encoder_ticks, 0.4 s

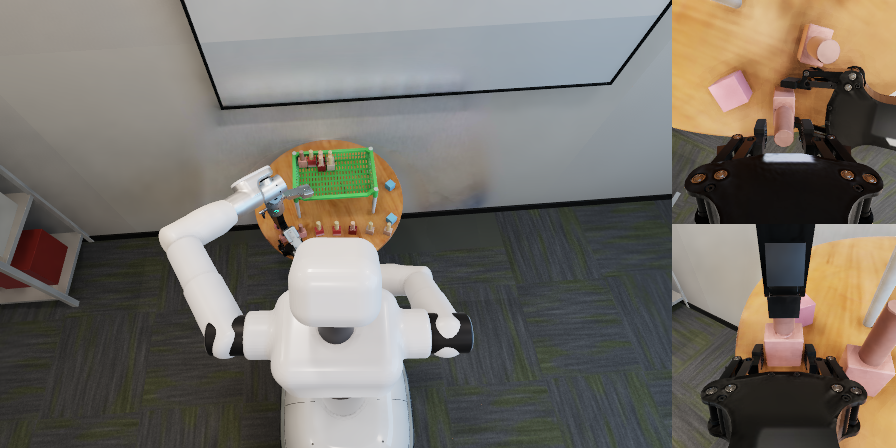R joints 45 -2 -97 -60 63 -6 -34, 461 192 16, 73 52 -44, 58 -81 0, 39. L joints -85 34 107 -73 -56 63 -32, 473 201 85, -1 0 -100, -80 -60 1, 28. Camera -194 -13 1340, 48 1 -88, -1 -100 -2
2557,2026,939,1367,2762,1985,1659,39,1083,2432,3265,1217,1407,2770,1680,28

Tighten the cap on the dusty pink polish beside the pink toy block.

2562,2009,945,1392,2766,1985,1671,38,1058,2421,3320,1222,1347,2740,1711,29
